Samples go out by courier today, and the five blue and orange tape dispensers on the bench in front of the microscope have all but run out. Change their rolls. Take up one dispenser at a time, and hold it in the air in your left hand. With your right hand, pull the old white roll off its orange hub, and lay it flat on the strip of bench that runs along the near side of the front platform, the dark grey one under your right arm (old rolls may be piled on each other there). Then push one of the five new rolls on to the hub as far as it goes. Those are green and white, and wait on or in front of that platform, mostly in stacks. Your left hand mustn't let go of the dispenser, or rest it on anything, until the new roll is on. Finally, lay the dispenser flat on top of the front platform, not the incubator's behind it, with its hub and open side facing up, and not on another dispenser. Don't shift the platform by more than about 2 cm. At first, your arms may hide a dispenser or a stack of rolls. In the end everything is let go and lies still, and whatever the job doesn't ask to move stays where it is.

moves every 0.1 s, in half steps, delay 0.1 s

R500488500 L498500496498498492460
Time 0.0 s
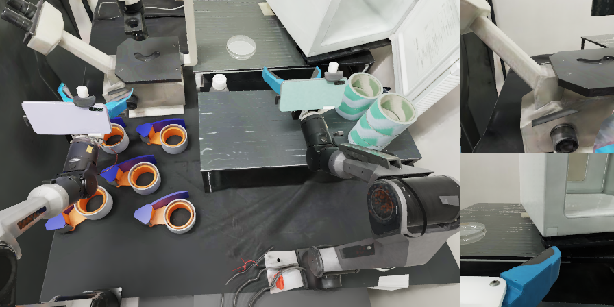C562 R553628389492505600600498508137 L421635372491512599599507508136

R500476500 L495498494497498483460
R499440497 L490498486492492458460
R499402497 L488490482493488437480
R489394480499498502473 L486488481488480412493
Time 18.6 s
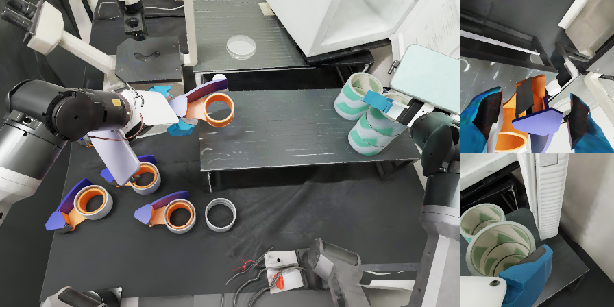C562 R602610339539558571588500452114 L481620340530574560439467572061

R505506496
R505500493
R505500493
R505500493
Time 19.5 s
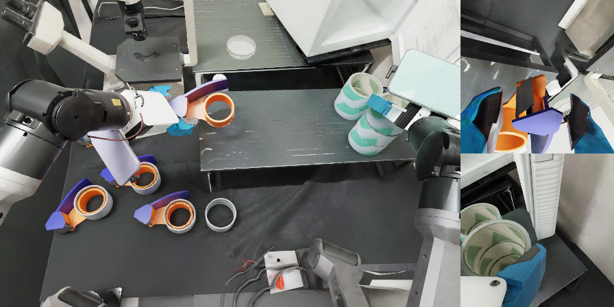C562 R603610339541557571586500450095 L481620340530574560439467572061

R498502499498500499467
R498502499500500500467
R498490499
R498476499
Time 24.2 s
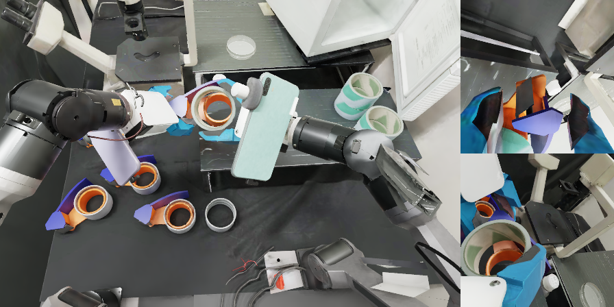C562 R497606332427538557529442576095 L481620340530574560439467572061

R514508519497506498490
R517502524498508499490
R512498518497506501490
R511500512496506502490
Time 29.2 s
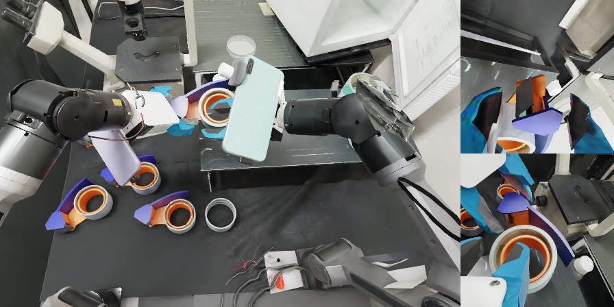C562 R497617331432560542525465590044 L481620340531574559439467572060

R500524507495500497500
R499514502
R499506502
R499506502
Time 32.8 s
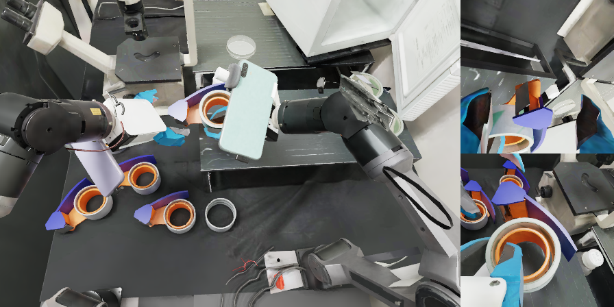C562 R497621331434563540524468592018 L472618332530574560439467572081

R513486492488524499490 L442550401488498506500
R523486484483534496490 L451580396484496509500
R532486481478550500490 L459606394479496510500
R541484482474560502490 L461618398478496511500
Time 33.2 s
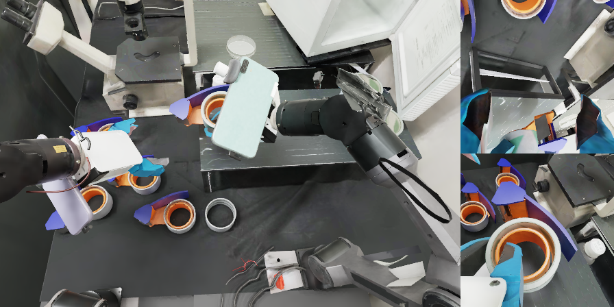C562 R499619328441567544538476589018 L463629314526580554440470574081

R546488483473570511490 L464624400475496512500
R548492487475574515490 L466626401474496513500
R545506492482570519490 L471612415477496513500
R541518497485566521490 L474600424479498512500
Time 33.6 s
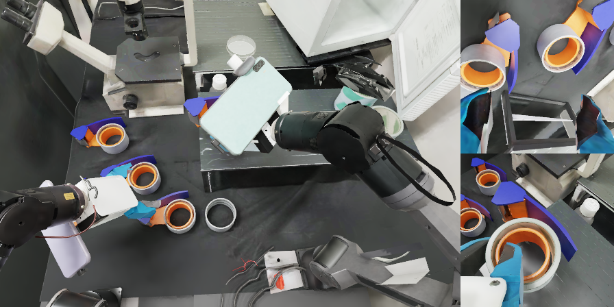C562 R503618323454571553570492571018 L458649297520589542441477577081

R532550503493548514490 L480570448484498509500
R523572509499530509490 L485548465490498508500
R513572514502514504490 L491522484495498504500
R504560515506506502490 L493508495
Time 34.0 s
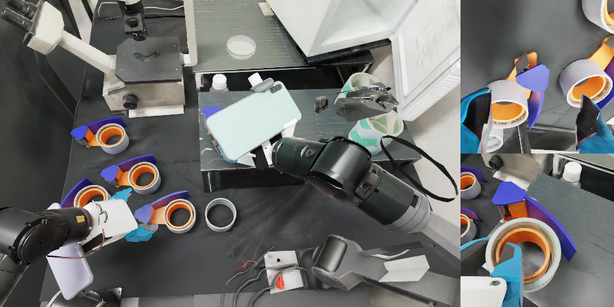C562 R508630321462572558584500555018 L456659289516592535442481579081

R500536514508502503490 L496502499
R499520516508502503490 L496500502
R501508513507500500490
R503506509 L497500501
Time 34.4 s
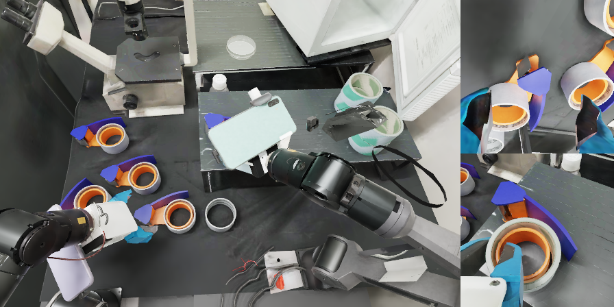C562 R507634323461570559584500555018 L456659289516592535442480579081

R504506508
R505506506
R505504506
R505504506
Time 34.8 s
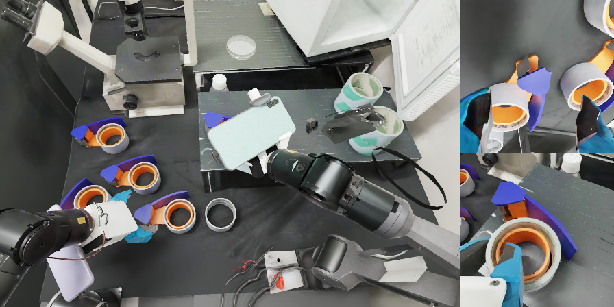C562 R507634323461570560584500555018 L456659289515592535441480578081

R505504503501502498526
R503504502501500498526
R503504502501500498520
R503504499
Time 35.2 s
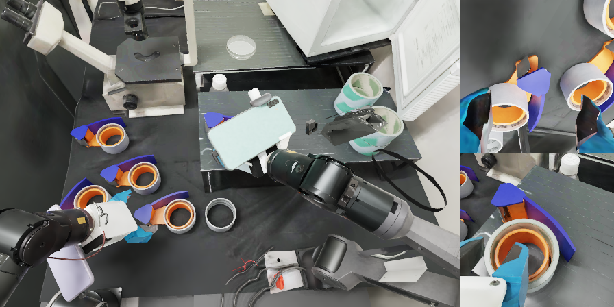C562 R507634324461569561584499554042 L456659289515592535441480578081

R501504498
R501502498
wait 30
L499500502
hold
hold
hold
hold
hold
hold
hold
hold
hold
hold
hold
hold
hold
hold
hold
hold
hold
hold
hold
hold
hold
hold
hold
hold
hold
hold
hold
hold
hold
L500500500
hold
hold
hold
hold
hold
L500502500500502500500
hold
hold
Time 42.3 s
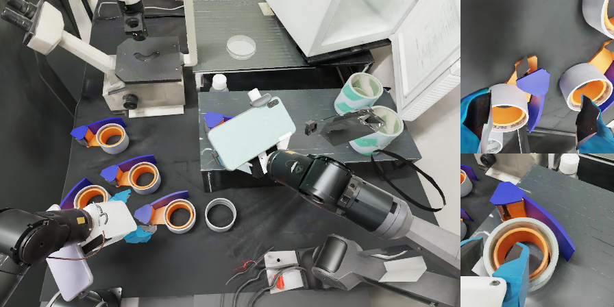C562 R508635324462569561584499554043 L455659289515592535442480579081

hold
hold
hold
hold
hold
hold
hold
hold
hold
hold
L501500498
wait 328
L500502500
hold
hold
hold
hold
hold
hold
L499500502
hold
hold
hold
hold
hold
L500500500
hold
hold
hold
hold
hold
hold
hold
hold
hold
hold
hold
hold
hold
hold
hold
hold
hold
hold
hold
hold
hold
hold
hold
hold
hold
hold
hold
hold
hold
hold
hold
hold
hold
hold
hold
hold
hold
hold
hold
hold
hold
hold
hold
hold
hold
hold
hold
hold
hold
hold
hold
hold
hold
hold
hold
hold
hold
hold
hold
hold
hold
hold
hold
hold
hold
hold
hold
hold
hold
hold
hold
hold
hold
hold
hold
hold
hold
hold
hold
hold
hold
hold
hold
hold
hold
hold
hold
hold
hold
hold
hold
hold
hold
hold
hold
hold
hold
hold
hold
hold
hold
hold
hold
hold
hold
hold
hold
hold
hold
hold
hold
hold
hold
hold
hold
hold
hold
hold
hold
hold
hold
hold
hold
hold
hold
hold
hold
hold
hold
hold
hold
hold
hold
hold
hold
hold
hold
hold
hold
hold
hold
hold
hold
hold
hold
hold
hold
hold
hold
hold
hold
hold
hold
hold
hold
hold
hold
hold
hold
hold
hold
hold
hold
hold
hold
hold
hold
hold
hold
hold
hold
hold
hold
hold
hold
hold
hold
hold
hold
hold
hold
hold
hold
hold
L500506500496500502500
L501510498489500505500
L502532501477500509500
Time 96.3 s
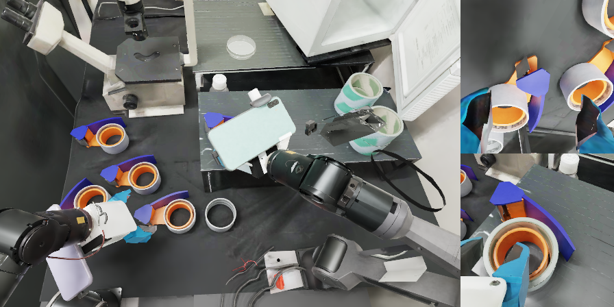C562 R508635324462569561584499554043 L456660289515593534442481579081

L500554500465500512500
L498566499465502512500
L497566498468502512500
L496552499480502508500
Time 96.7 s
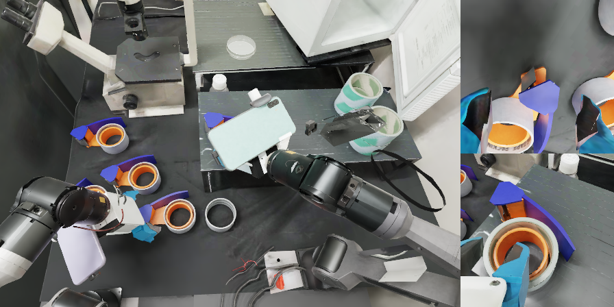C562 R508635324462569561584499554043 L456670288510599514443494582081

L498536506492502504500
R500498500501498498540 L497520508
R500496500502496497540 L496512502
R498492499505490493540 L496506499
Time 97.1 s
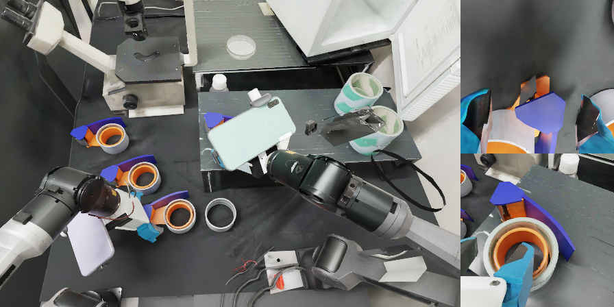C562 R508634324461569561584498555077 L456674289509599511443496582081

R497488498508486488532 L495504497
R495482497510480482519 L495504497
R493480495512474479506 L495504497
R486478493513466475500 L495504497499500502460
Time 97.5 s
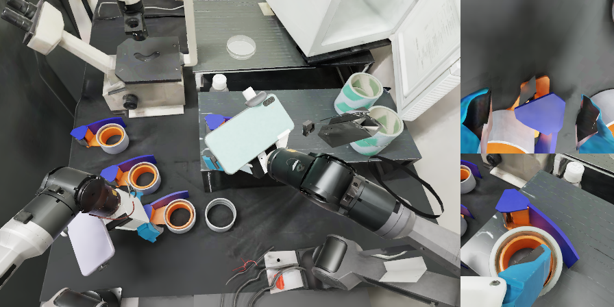C562 R507631324460569561577489562109 L456674289509599511443496582081

R477478487513460470500 L497504498499500502460
R467480485512456469500 L497502498500500500460
R461480483510452471500 L498502499500500500467
R451484479507450473500 L498488499500500500467
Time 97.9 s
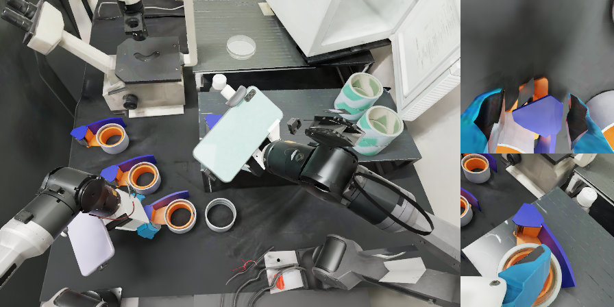C562 R502627322457570557558473577109 L456675289508599511444496582057

R445488477504448476500 L498476499502500501467
R443490478502448480500 L496454499513502499490
R440494478501448481500 L492430504524502497490
R437494476499448484500 L486406520539494493490
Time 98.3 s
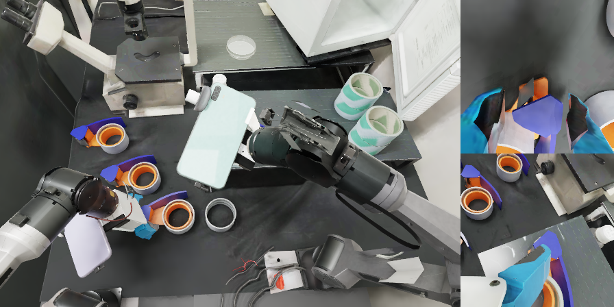C562 R493624319450574545529466589109 L455671289508599515444492583057

R437496476498450489500 L481394531548488490490
R445496477497454493500 L481400555542454478490
R451498479499458494500 L483414574532426464490
R461498483499466497500 L491432584521414456490
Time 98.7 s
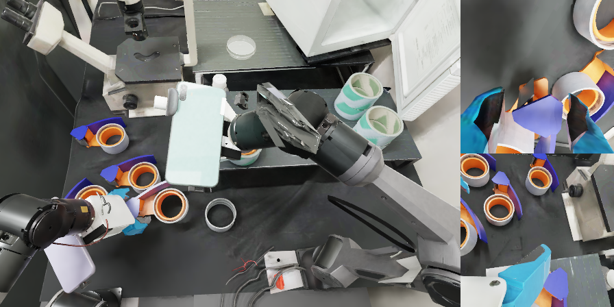C562 R483622315444577530503465594109 L450659294509593535429482568057

R466500486498472499500 L504434590518418452490
R477500491498480499500 L512444574514438459490
R483500493498486499500 L514456558511456466490
R491502496498492499500 L513468538509476480490
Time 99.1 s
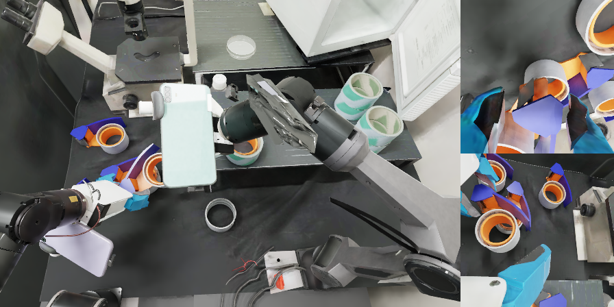C562 R479622314441577523491465593109 L450653304512589543407495536057

R495502497 L512472525508488488490
L512472521508494491490
L511472520509496494490
L509474518509498494490
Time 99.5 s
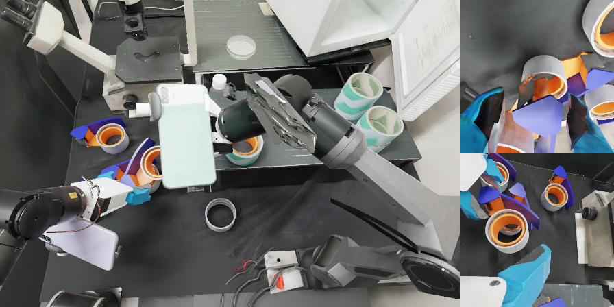C562 R478622313441578522490465593109 L450653304512589544405497531057

L509474518509498494490
L508478517508500496490
L506484512507500497490
L503490507
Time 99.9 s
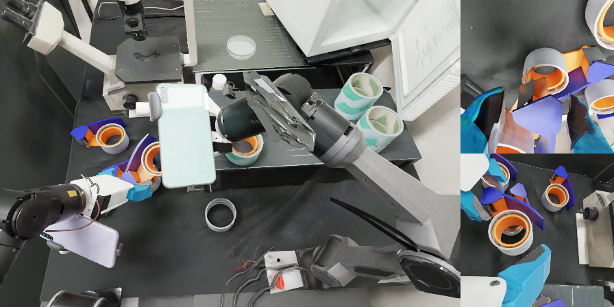C562 R478622313441578521490466594109 L451651307514587547405498531057

L502496501
hold
hold
hold
hold
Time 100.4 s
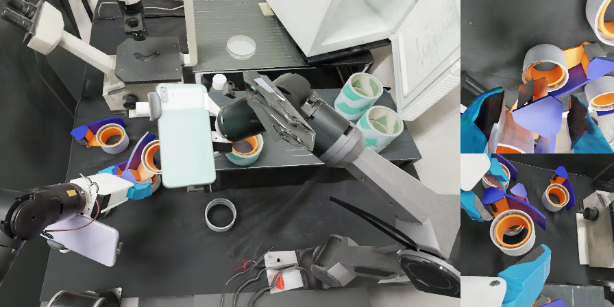C562 R478622313441578521489466594109 L451650307514587547405498531057

hold
hold
hold
R492510504500498500500
R484518509498496499500
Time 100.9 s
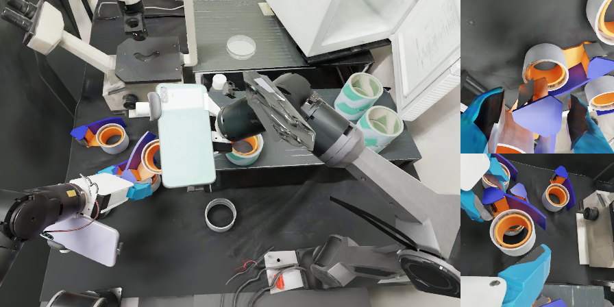C562 R478623313441578521489466594109 L451650307514587548405499530057

R465544515498494499500
R448564523499492502500
R440568524
R442568521
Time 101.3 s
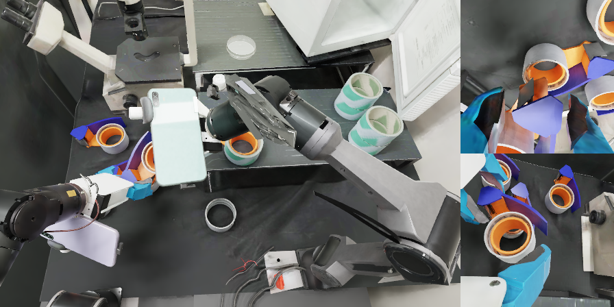C562 R472632316441579517485468594109 L451650307514587548405499530057

R455550515
R465536508
R479518502
R488508499
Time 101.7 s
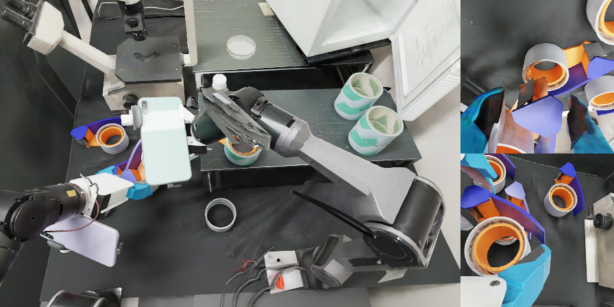C562 R466639318441579517485468594109 L451650307514587548405498530057

R494502498
R495502497
R495502497
R495502497
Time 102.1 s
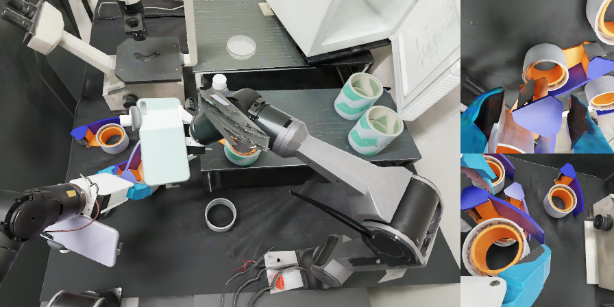C562 R466639318441579517485468594109 L451650307514587548405498530057

R497502498500500500460
R498500499500500500460
R500500500500500500464
R500500500500500500473
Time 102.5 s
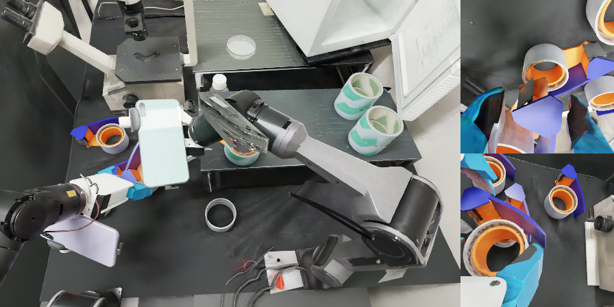C562 R466639318440578517485468594086 L451650307514587548405498530057

R500500500500500500473
R499500502500500500473
R498488496
R496476492
R491448482
R489422470
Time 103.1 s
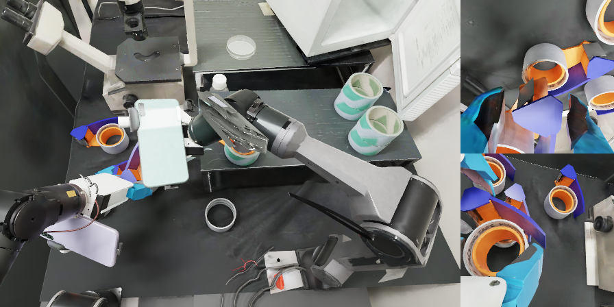C562 R465637317440578517485468593086 L451650307514587548405498530057

R504414466496504502490
R518414466493510503490
R551436457487518505490
R579456452480526508490
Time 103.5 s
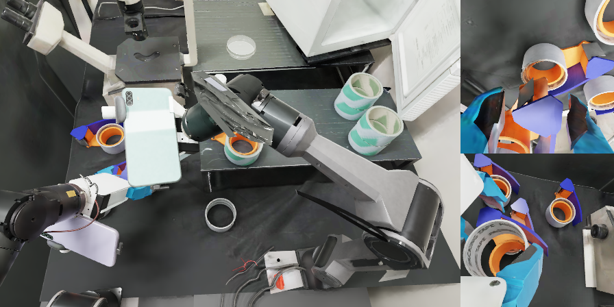C562 R465624311440578517489471595086 L451650307513587548405498530057

R598488432473530511490
R605514414466530511490
R600536411464532514490
R593546418464534517490
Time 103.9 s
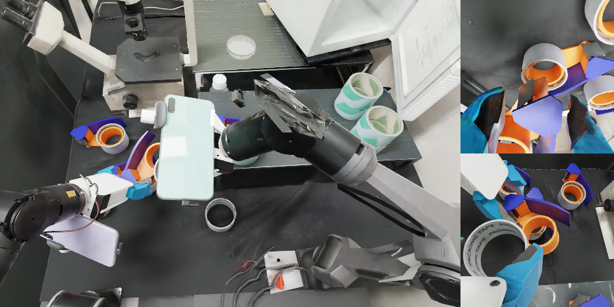C562 R483626298439578514505486599086 L451650307513587548405498530057

R586560438468538519490
R582570452470538518490
R573582482484536516490
R563588507498532513490
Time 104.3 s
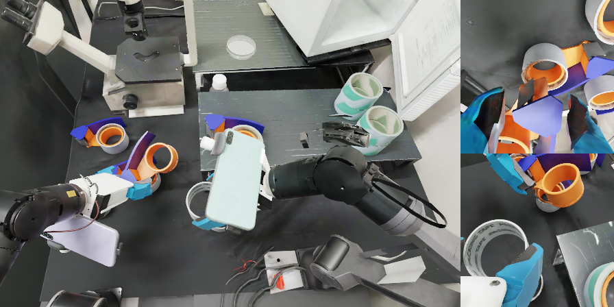C562 R498639288435575514526504596086 L451650307514587548405498530057

R543588525510522510490
R528586534514514507490
R511568527511508505490
R502552518508504503490
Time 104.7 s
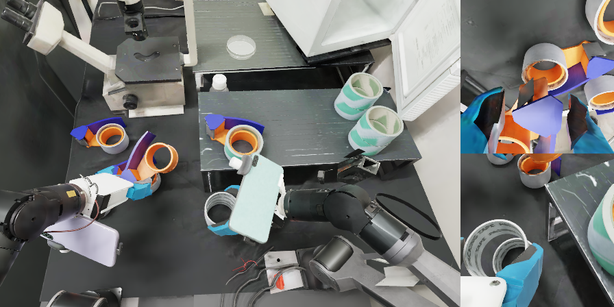C562 R504655291435572523534501594086 L451650307514587548405498530057

R496532512505502503490
R496520509
R495508504
R497504501
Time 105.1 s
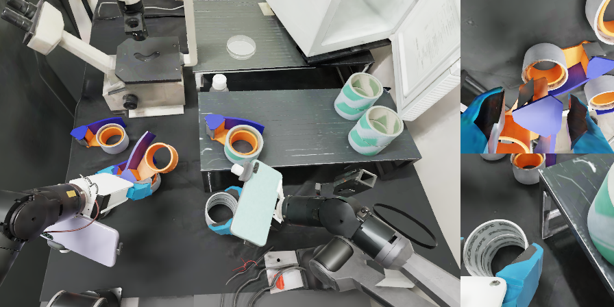C562 R504659292433570526535498594086 L451650307514587548405498530057

hold
hold
hold
hold
R500500500497502501521
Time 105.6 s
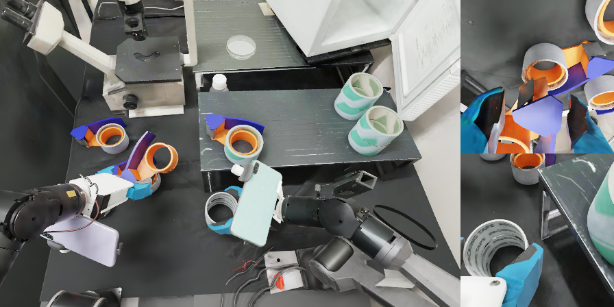C562 R504659292433570526535498594086 L451650307514587548405498530057

R500500500497502501521
R500500500500500500516
hold
hold
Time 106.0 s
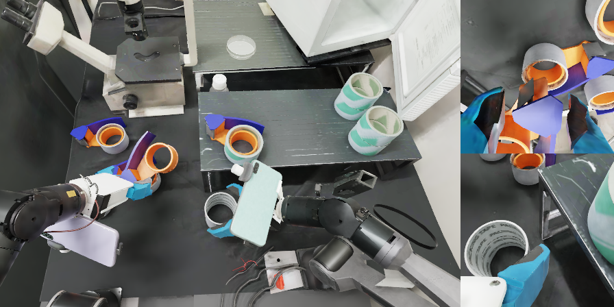C562 R504659292433570526535499594105 L451650307514587548405498530057

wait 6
R500488500
R500476500
R501442498497500501500
R502416494
